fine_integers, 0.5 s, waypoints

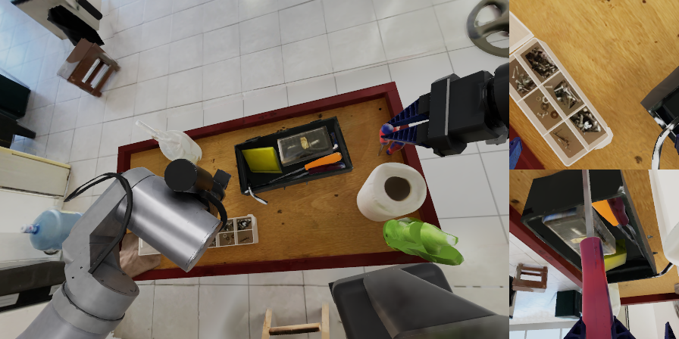R 359 -23 239, 30 57 -76, -89 45 -1, 18. L 339 366 196, 25 24 -94, 71 -71 1, 102. Camera 208 138 703, 33 20 -92, -25 -92 -29
35852,-2325,23853,-13095,21281,4628,1756,33926,36631,19634,-27460,-11411,-4875,10225

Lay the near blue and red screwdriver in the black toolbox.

36012,-2321,23720,-21745,11124,-213,0,33929,36623,19639,-27465,-11410,-4878,10340
